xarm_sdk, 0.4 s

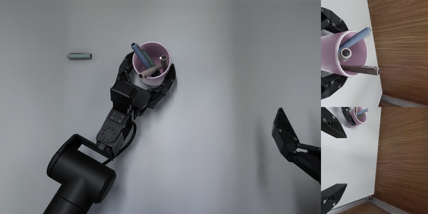R 378 -229 231, 82 11 -56, 14 -99 1, 108. L 519 49 44, 86 -41 -30, -42 -91 0, 88. Camera 301 14 702, 14 4 -99, 0 -100 -4
right.set_servo_cartesian([378.0, -229.5, 231.3, 179.4, -55.7, 8.6])
right.set_gripper_position(850)
left.set_servo_cartesian([518.9, 49.4, 43.7, 179.6, -72.7, -24.8])
left.set_gripper_position(694)

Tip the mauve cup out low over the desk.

left.set_servo_cartesian([513.5, 46.1, 70.8, 197.7, -71.3, -43.2])
left.set_gripper_position(373)
